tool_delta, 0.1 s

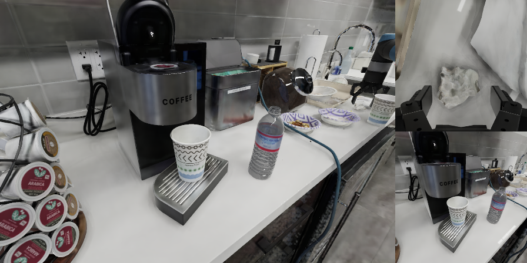R 817 319 894, 0 100 1, 86 0 -52, 62. Camera 357, 0 48 88, 100 -1 0

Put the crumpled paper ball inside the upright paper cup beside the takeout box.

R500500515500499500501
